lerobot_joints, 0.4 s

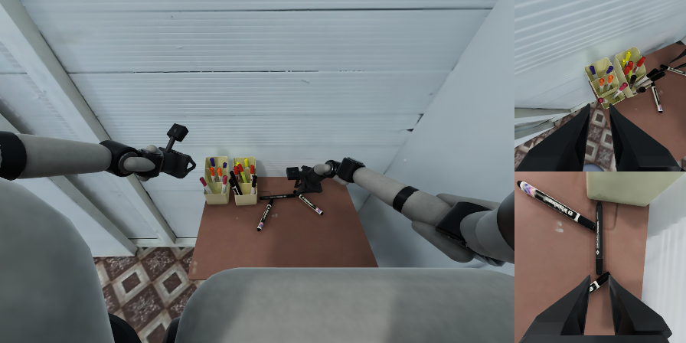R joints -26 31 -38 -80 -20 7 -58, 552 -100 58, 11 45 -89, 98 8 16, 29. L joints -74 64 -97 -91 81 3 -5, 522 281 227, 65 -30 -70, -43 -90 -1, 29. Torso joints 703. Base. Camera 63 58 665, 70 0 -72, 0 -100 0
{"right_j1.pos": -25.6, "right_j2.pos": 31.1, "right_j3.pos": -38.4, "right_j4.pos": -80.5, "right_j5.pos": -20.2, "right_j6.pos": 7.0, "right_j7.pos": -57.9, "right_grip.pos": 32, "left_j1.pos": -73.7, "left_j2.pos": 64.3, "left_j3.pos": -96.8, "left_j4.pos": -90.7, "left_j5.pos": 80.9, "left_j6.pos": 2.6, "left_j7.pos": -5.0, "left_grip.pos": 32, "t1.pos": 703.2, "forward.pos": 0.0, "left.pos": 0.0, "turn_left.pos": 0.0}

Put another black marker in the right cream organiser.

{"right_j1.pos": -25.6, "right_j2.pos": 31.1, "right_j3.pos": -38.4, "right_j4.pos": -80.4, "right_j5.pos": -20.2, "right_j6.pos": 7.0, "right_j7.pos": -58.0, "right_grip.pos": 33, "left_j1.pos": -72.6, "left_j2.pos": 65.4, "left_j3.pos": -95.0, "left_j4.pos": -91.9, "left_j5.pos": 80.3, "left_j6.pos": 3.6, "left_j7.pos": -5.0, "left_grip.pos": 33, "t1.pos": 703.2, "forward.pos": 0.0, "left.pos": 0.0, "turn_left.pos": 0.0}
